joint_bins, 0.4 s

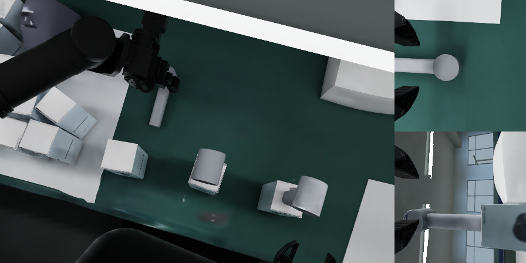R joints 49 -28 26 -89 -147 65 72, 134 -222 279, 97 -10 21, 10 99 0, 62. L joints -43 40 -61 -83 120 45 63, 429 192 111, 13 -2 -99, 6 -100 3, 62. Camera 159 12 964, 20 6 -98, 27 -96 0

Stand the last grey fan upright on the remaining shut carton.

128 128 128 128 128 128 128 154 125 125 125 134 123 133 126 152
